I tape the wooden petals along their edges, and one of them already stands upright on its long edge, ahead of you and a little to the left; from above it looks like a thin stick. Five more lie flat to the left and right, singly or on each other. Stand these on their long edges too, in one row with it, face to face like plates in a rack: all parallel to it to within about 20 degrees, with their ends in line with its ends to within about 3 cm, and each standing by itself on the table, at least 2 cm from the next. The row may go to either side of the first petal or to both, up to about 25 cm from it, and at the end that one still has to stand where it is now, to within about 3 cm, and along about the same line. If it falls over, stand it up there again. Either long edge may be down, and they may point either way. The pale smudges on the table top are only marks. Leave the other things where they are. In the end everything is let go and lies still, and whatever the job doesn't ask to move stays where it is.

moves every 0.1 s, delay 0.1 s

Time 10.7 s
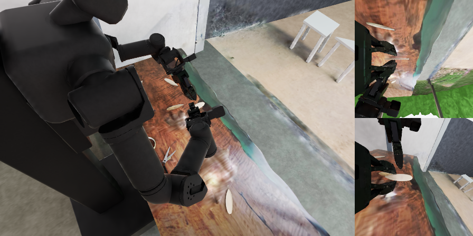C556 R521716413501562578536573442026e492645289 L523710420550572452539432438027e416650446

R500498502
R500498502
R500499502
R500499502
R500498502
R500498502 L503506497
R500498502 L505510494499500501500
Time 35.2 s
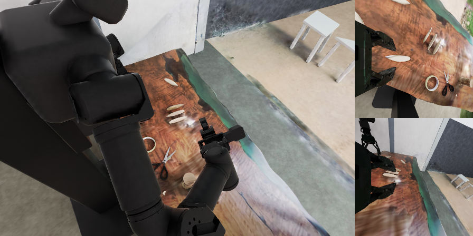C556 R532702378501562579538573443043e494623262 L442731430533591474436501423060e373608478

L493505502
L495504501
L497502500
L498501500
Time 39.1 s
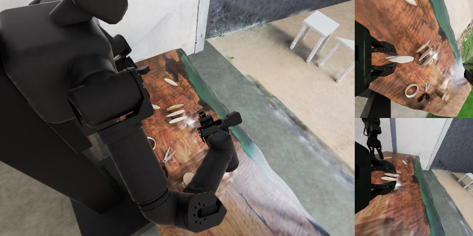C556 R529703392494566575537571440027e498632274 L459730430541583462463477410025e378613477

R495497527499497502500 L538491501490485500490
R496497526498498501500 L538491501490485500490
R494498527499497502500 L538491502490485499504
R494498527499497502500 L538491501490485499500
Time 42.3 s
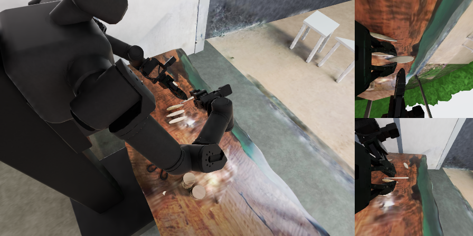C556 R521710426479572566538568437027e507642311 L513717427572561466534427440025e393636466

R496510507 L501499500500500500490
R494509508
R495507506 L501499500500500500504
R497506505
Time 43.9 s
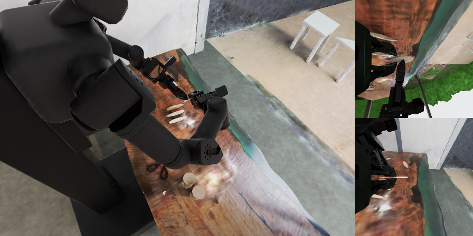C556 R518716431479572566538568438004e506643316 L513717426572561466534427441026e392636466

L493494504501501500516
L486489507502503500507
R499502495497500498497 L482491517506508500500
R498503490494501497497 L482495523510513500500
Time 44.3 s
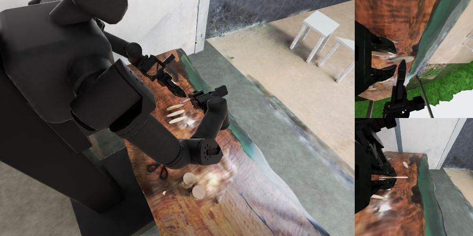C556 R518716430479573565538568437004e506643316 L509714428570562465532429437043e391633468

R496504486493502496497 L486498531512515499517
R495505483492503496497 L488500531512515499517
R494504482491503496497 L488503533512514500513
R494504482491503495497 L489503532512514500506
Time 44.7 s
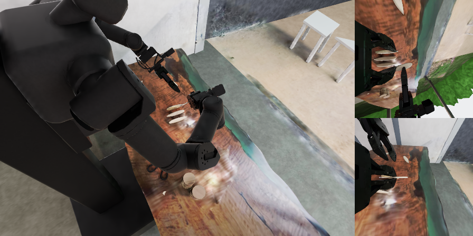C556 R517718425486581557540557429004e503645313 L502714439563567461515440422056e391625474

R494503482491503495497 L490505532512514500500
R493503482491502496497 L490505531512514500500
R494503482491502496497 L490506532512514500500
R494503482491503495497 L490506532512514500500
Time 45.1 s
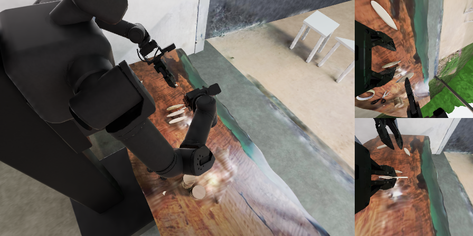C556 R515718417494589546541544420004e500646310 L498717451554574460497455411060e393621477

R493503483491502495497 L490507531512514500500e503497502
R492504483491502496497 L490507530511515500500e503498501
R493504483491503496497 L491508529511514499500
R492504484491502496497 L491509529511514499500
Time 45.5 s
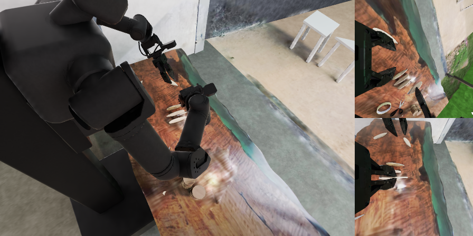C556 R514720410503594533540529413004e497648308 L494720464546580463476471407060e395619479

R491505485491502496497 L490510529511514500500
R492506485491502495497 L491511530512514500500
R493504492495501497497 L495506517507508500500
R494505495496501498497 L495506513505507500500
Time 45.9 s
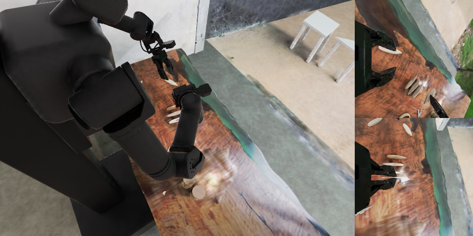C556 R512721403510597520538515409004e494649308 L490724475540586467458486410060e397618479

R497506492494502497497e502499503 L495508516507509500500
R494507492494501498497e503499502 L494509517507508501500
R498504495496500498497 L497505508503505500500
R501505497497501498497 L498506506503504500500
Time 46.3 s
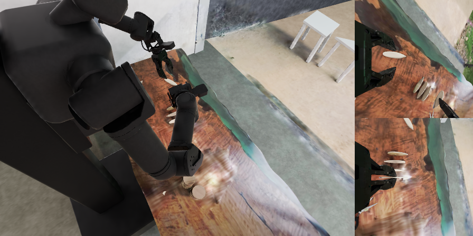C556 R510723401513598513537508407004e494650309 L488727481537588471448493415060e399618480

R500506498 L497508506503505500500
R498506499498500499497 L498508504503505500500
R499505499497501499497e506498504 L498507505503503500500
R498505499e507497504 L499506504502503500500
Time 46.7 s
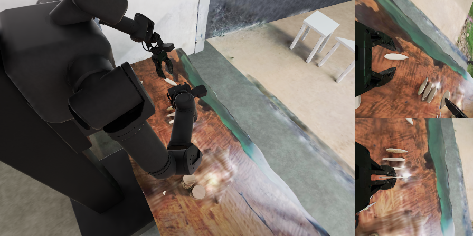C556 R510725400515598510536504407004e493650310 L488729483535590473443497418060e400619479

R501504498498500498497 L498506505503504500500
R502505497497500498497 L498506504503504500500
R500504499 L498504502
L499502501
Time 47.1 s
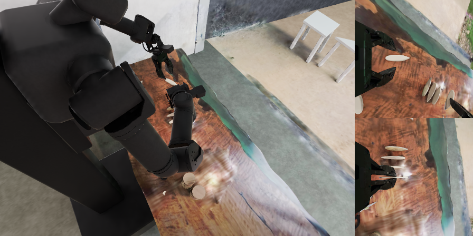C556 R510727399517598507535500406004e495649311 L487732485534590474439500421060e401620479

Re504498500
Re504498500
hold
hold
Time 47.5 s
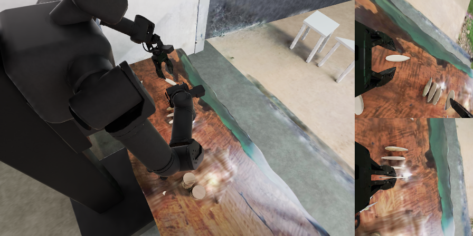C556 R510727399517598506536500407004e496649312 L487732485534590474439500421060e401620479

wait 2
R500508499 L500507502
R500514499 L500512504500501501500
R500515498 L498513504
R499511499 L499510503
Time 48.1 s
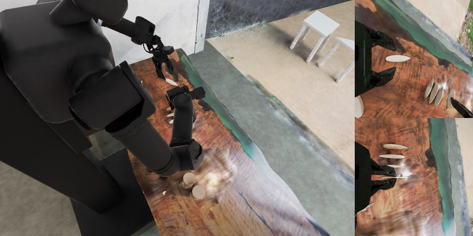C556 R511731399517598506535500406004e496649312 L487735486533591474438500421060e403622478

R498509500 L499508502
R498509501 L499508500
R497508501 L498509499500501501500
R498506501e505498502 L498508499
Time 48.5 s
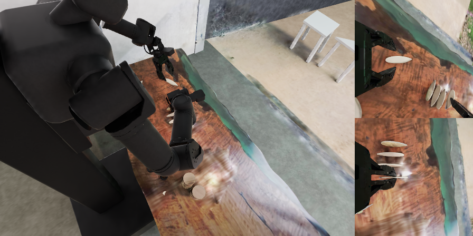C556 R511734398517598506535500406004e495649313 L488738487533591474438500422060e405623477

R498506501e506497502 L499508500
R501507500 L499508500
R501504499 L498505499499500500461
L497503499499500500461
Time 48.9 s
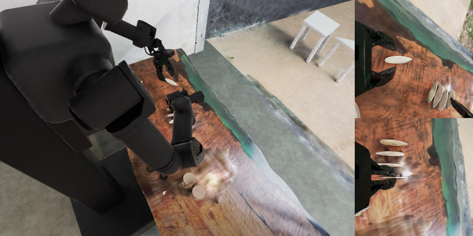C556 R510737399517598506535500406004e496649313 L488740487533591474437500422057e407625476

L498501500500500500469
L499501499500500500486
L499501499500500500493
L498501500500499500493
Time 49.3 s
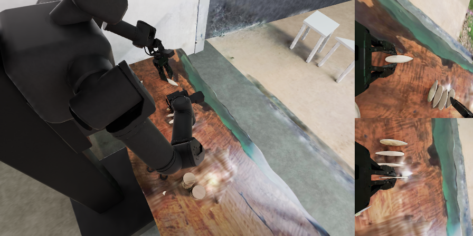C556 R510737399517598506535500407004e496649313 L488740487533591473437500422029e407625475

L498502500500499501493
L498502499
L498501499
L498501500
